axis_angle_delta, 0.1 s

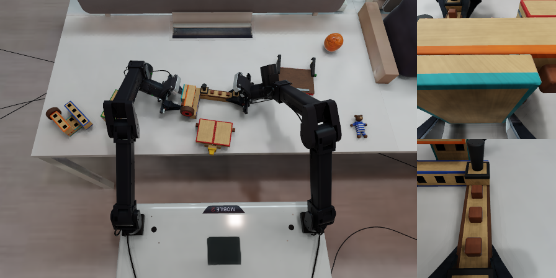R 488 -41 21, 14 86 -50, 99 -16 0, 31. L 470 145 22, -14 -86 -50, -99 16 0, 63. Camera -42 57 907, 36 -1 -93, -1 -100 1

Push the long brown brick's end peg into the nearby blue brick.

right position: 0.0 0.0 0.0; rotation: -0.85 -0.52 -0.10 0.1; gripper: 0.0
left position: -0.1 -0.1 0.0; rotation: 0.89 -0.35 -0.30 0.3; gripper: 2.3
